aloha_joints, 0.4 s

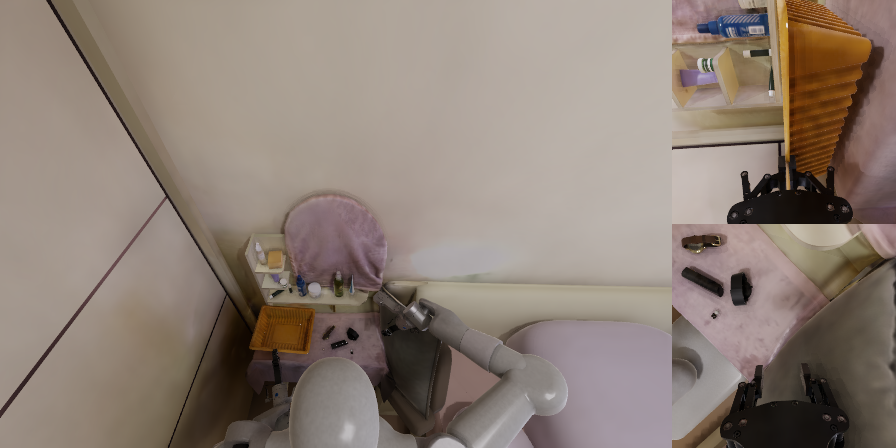R joints 103 54 -122 -102 88 45 7, 452 -181 165, 24 29 -93, 76 -65 0, 43. L joints 10 42 54 -94 16 50 63, 369 299 77, 95 31 0, 0 0 -100, 3. Camera -48 -10 1288, 70 5 -71, 4 -100 -3
[0.170, 0.725, 0.934, -1.643, 0.281, 0.864, 1.094, 0.05, 1.805, 0.945, -2.132, -1.776, 1.535, 0.782, 0.116, 0.61]

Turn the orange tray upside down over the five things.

[0.318, 0.788, 0.773, -1.994, 0.164, 0.788, 0.987, 0.00, 1.805, 0.945, -2.132, -1.776, 1.535, 0.782, 0.116, 0.62]
